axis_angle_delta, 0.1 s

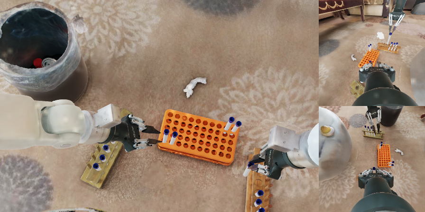R 388 -160 234, -2 34 -94, 100 7 0, 14. L 396 89 203, 33 -62 -71, -88 -47 0, 25. Camera 87 -15 1212, 36 12 -92, 31 -95 0

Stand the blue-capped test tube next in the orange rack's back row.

right position: 1.2 3.3 0.1; rotation: 0.00 -0.01 -1.00 1.0; gripper: 0.0
left position: 1.9 -2.0 0.1; rotation: -0.13 -0.99 0.01 0.3; gripper: 2.6
